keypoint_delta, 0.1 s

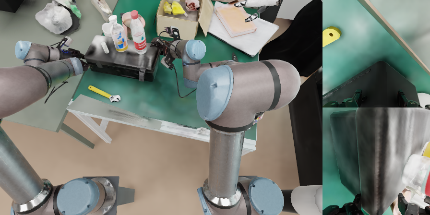R -38 774 684, -54 61 58, -65 -74 18, 63. L -398 822 643, 59 72 36, -53 1 85, 62. Camera 911, -2 91 41, 100 2 0

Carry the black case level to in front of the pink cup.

R482500506495495500501501498 L492496508519498475486499526
